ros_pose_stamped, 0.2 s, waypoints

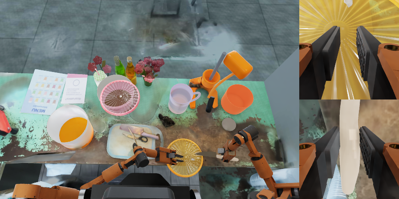R 285 -469 70, -6 -12 -99, 99 -15 -4, 21. L 275 -220 30, 0 -78 -63, -100 0 0, 18. Camera 57 -14 1291, 44 -1 -90, 2 -100 2
right_pose: {position: {x: 0.2854, y: -0.4688, z: 0.0695}, orientation: {x: 0.757, y: 0.651, z: -0.061, w: 0.025}}
right_gripper: {position: 0.0213}
left_pose: {position: {x: 0.2754, y: -0.2198, z: 0.0299}, orientation: {x: 0.639, y: -0.638, z: 0.303, w: 0.305}}
left_gripper: {position: 0.0180}

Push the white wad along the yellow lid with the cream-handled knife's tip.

right_pose: {position: {x: 0.3004, y: -0.5024, z: 0.0535}, orientation: {x: 0.743, y: 0.668, z: -0.041, w: 0.003}}
right_gripper: {position: 0.0000}
left_gripper: {position: 0.0184}
